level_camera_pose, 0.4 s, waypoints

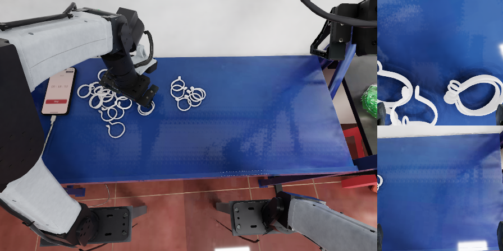R 265 252 232, -2 89 45, 100 1 2, 98. L -142 521 279, -1 100 -2, 88 0 -47, 97. Camera 556, 3 94 35, 100 -3 0
R566563308498589545600501502098 L464630320499600498588500453097

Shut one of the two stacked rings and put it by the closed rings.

L465627320500600500588500452098
